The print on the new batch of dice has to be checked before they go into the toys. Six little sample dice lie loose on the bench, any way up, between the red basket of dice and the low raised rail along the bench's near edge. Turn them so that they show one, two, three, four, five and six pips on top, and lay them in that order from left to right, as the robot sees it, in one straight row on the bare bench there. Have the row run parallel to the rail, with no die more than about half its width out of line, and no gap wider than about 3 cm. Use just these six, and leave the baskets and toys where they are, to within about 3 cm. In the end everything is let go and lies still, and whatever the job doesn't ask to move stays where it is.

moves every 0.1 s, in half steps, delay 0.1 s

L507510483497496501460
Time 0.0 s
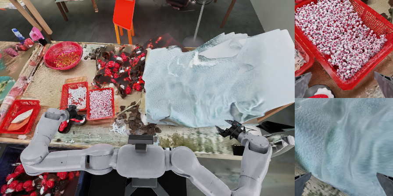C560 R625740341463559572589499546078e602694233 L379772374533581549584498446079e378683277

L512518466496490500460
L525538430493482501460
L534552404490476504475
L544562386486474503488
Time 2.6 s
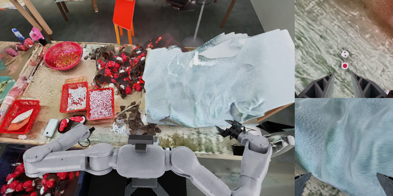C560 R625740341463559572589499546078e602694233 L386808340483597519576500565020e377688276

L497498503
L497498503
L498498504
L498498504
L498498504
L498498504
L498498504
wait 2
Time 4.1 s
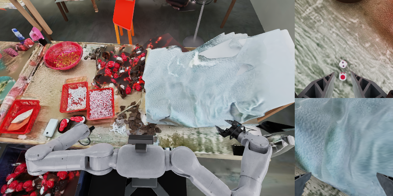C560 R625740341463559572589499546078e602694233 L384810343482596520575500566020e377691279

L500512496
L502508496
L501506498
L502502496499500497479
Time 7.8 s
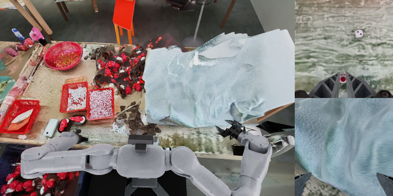C560 R625740341463559572589499546078e602694233 L375812332502597525600500495008e378682275

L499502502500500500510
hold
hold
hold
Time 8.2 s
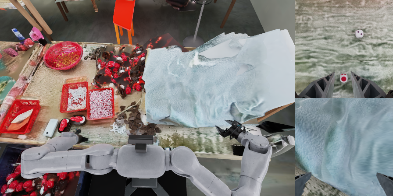C560 R625740341463559572589499546078e602694233 L375812332502597525600500495020e378682275

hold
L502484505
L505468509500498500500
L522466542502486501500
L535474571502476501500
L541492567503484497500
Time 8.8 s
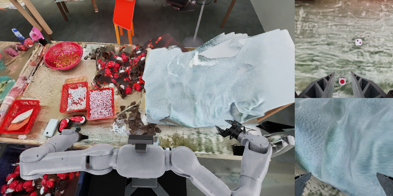C560 R625740341463559572589499546078e602694233 L377807336499597524600501503020e379682274

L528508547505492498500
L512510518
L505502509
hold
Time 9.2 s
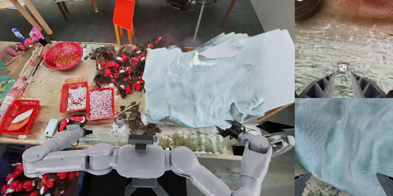C560 R625740341463559572589499546078e602694233 L382808343498597526600500508020e378686276

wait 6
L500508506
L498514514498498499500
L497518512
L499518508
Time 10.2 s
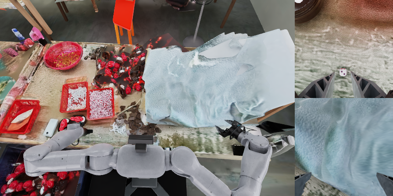C560 R625740341463559572589499546078e602694233 L382810345498597525600499509020e377688278

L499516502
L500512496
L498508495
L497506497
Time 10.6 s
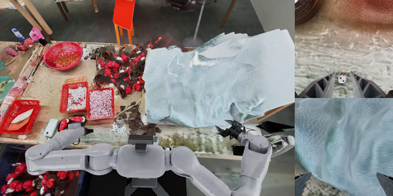C560 R625740341463559572589499546078e602694233 L382812346498597526600499510020e377690279

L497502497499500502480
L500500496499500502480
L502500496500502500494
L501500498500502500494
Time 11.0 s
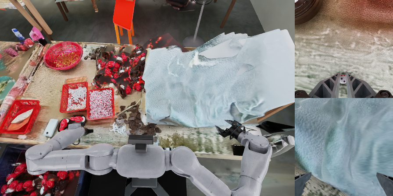C560 R625740341463559572589499546078e602694233 L382812346498597526600500510007e377690279

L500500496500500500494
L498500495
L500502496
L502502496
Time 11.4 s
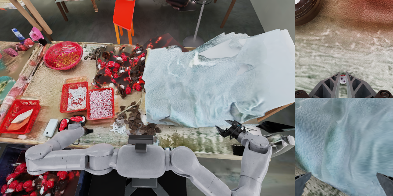C560 R625740341463559572589499546078e602694233 L381812346498596526600500509007e377690279

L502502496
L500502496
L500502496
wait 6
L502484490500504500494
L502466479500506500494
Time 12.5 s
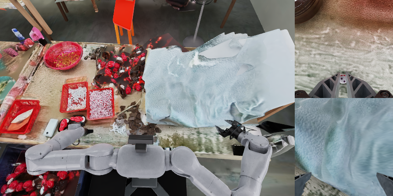C560 R625740341463559572589499546078e602694233 L382812346498597526600500509007e377689278

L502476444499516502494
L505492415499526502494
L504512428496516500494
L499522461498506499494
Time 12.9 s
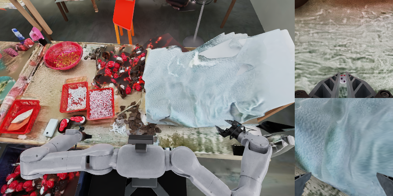C560 R625740341463559572589499546078e602694233 L382808335501596526600500497007e379682274

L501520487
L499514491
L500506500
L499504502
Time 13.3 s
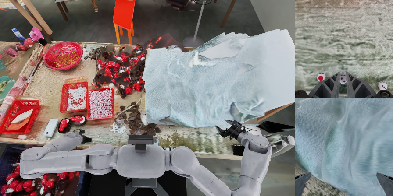C560 R625740341463559572589499546078e602694233 L383811331502596526600499495007e379682274

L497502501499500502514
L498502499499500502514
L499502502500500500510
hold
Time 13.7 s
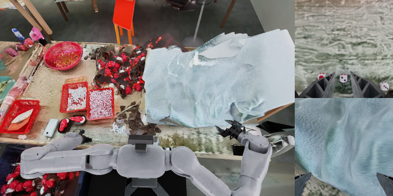C560 R625740341463559572589499546078e602694233 L382812331501597526600500495019e379682275

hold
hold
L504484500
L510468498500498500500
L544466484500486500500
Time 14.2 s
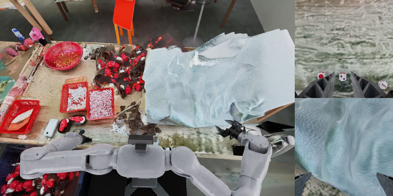C560 R625740341463559572589499546078e602694233 L383810331502597525600500495020e379681274

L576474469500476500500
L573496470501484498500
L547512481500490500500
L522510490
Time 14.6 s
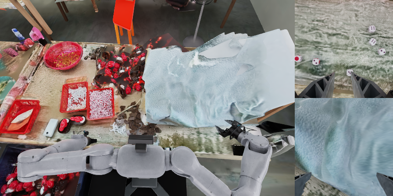C560 R625740341463559572589499546078e602694233 L394807326497596526600501508020e380677272

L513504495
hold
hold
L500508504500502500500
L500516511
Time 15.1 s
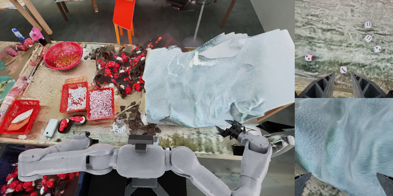C560 R625740341463559572589499546078e602694233 L396808326497597526600500509020e380679272

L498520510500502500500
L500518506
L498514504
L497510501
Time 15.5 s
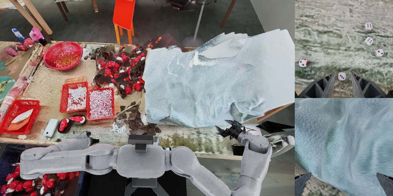C560 R625740341463559572589499546078e602694233 L396812327498597526600500508020e379682274

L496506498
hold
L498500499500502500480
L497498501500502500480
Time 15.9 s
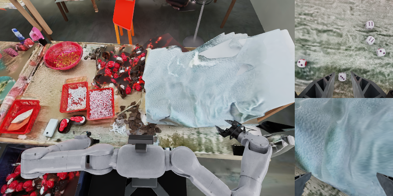C560 R625740341463559572589499546078e602694233 L396813327498597526600500508013e378683275

L497498501500500500494
L497498501500500500494
L497498501500500500494
hold
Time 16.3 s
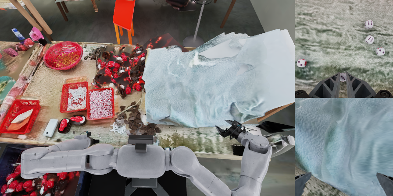C560 R625740341463559572589499546078e602694233 L396812327499597526600500507007e379682274

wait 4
L497486503500502500494
L491472505500504500494
L476480516502514501494
L462494523502524501494
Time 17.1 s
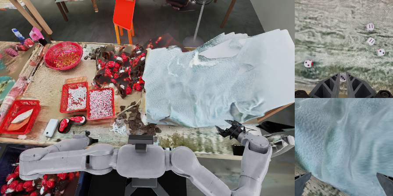C560 R625740341463559572589499546078e602694233 L394809328500597525600499504007e379680273

L465508516501516503494
L482518506
L500518500
L501512498
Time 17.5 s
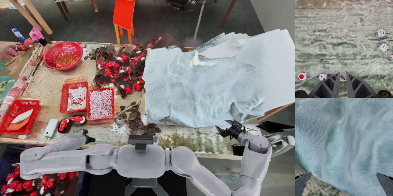C560 R625740341463559572589499546078e602694233 L389811331501596526600500495007e379681274

L501506498
L501504498
L501504498498502499514
L499504497500502500514
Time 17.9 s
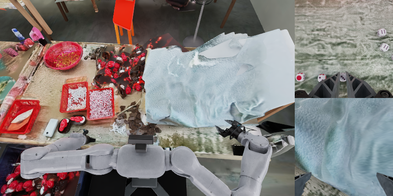C560 R625740341463559572589499546078e602694233 L389812331502597526600500495008e379682275

L500502500500500500509
L502502496
hold
hold
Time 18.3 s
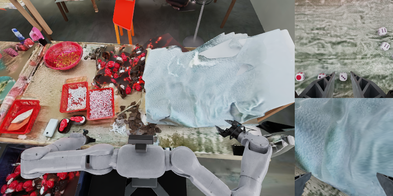C560 R625740341463559572589499546078e602694233 L389812330502597526600500495019e379682275

hold
L502486501500506500500
L505472504499514497500
L512472518501544487495
L516478529502572479495
L509486530507578477500
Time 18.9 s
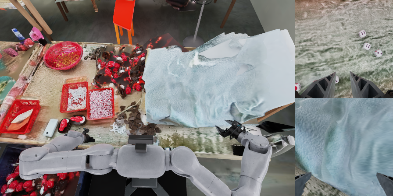C560 R625740341463559572589499546078e602694233 L393807332516596523595492470016e379681275

L513492536515580474500
L515498532522580473500
L514502534527576472500
L515508532532572470500
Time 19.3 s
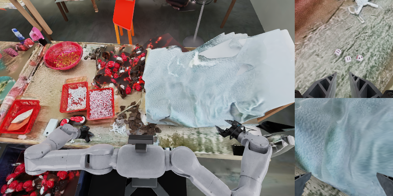C560 R625740341463559572589499546078e602694233 L397805338547587516557484419015e377690280

L518510536537566468500
L509516525529544477500
L505520519521526487500
L503512508509514495500
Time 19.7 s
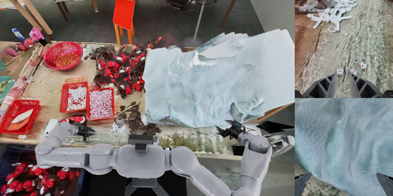C560 R625740341463559572589499546078e602694233 L400807344569572510517498402015e377704287

L500504504
hold
hold
hold
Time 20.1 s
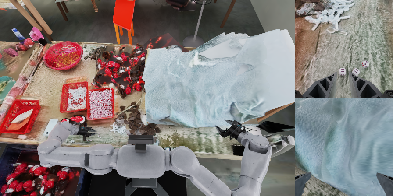C560 R625740341463559572589499546078e602694233 L400808344570571509513500401015e378707289

hold
L510506502
L521512502
L523518503
L518522499
L508518497
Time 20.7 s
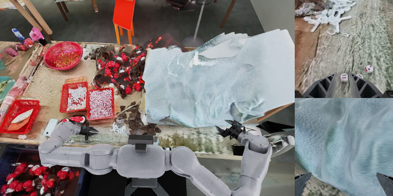C560 R625740341463559572589499546078e602694233 L403810345570571509513500401015e378708289

L502512496
L499508497
L501506498
L501502498500500500485
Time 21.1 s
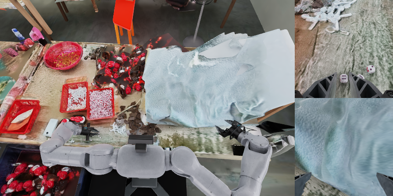C560 R625740341463559572589499546078e602694233 L404812345570571509513500401015e378709290

L501500498500500500485
L499500497500500500494
L501500498500500500494
L501500498500500500494
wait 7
L501484498
L501466498502502501494
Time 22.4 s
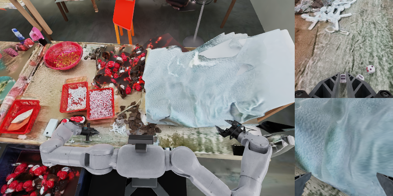C560 R625740341463559572589499546078e602694233 L404812345570571509513500401007e378708289

L499468493531516515494
L498478488559532529494
L505484467561542536494
L506490466561544541494
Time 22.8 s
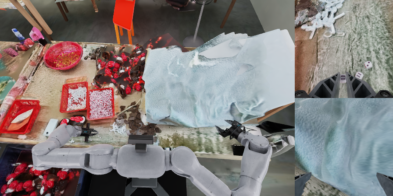C560 R625740341463559572589499546078e602694233 L403808344560577520495529404007e377697283

L507492468560546547494
L508494466561548552494
L511496468554548551494
L510500467547546552494
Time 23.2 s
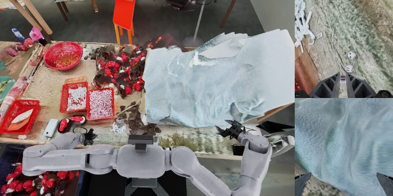C560 R625740341463559572589499546078e602694233 L402807339540583540449556435007e378684277

L508502471546544556494
L509506469542544559494
L508510466535542560494
L510514467532540563494
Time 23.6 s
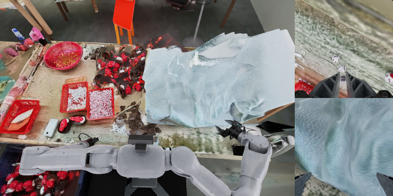C560 R625740341463559572589499546078e602694233 L402807335519579559410538478007e379682277

L509516473525532554494
L510516476519524543494
L504518484511514526494
L505522489502506510494
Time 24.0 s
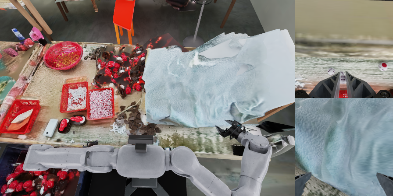C560 R625740341463559572589499546078e602694233 L403809331505571570400503504007e377689280

L498516499
L498512499
L496506500
L496504500
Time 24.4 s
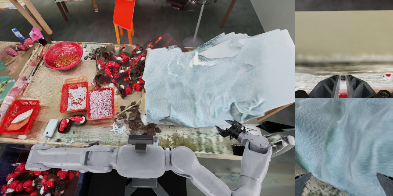C560 R625740341463559572589499546078e602694233 L404812330505571570400500506007e377692281

L497502501502498501514
L498502499502498501514
L498502499500500500510
hold
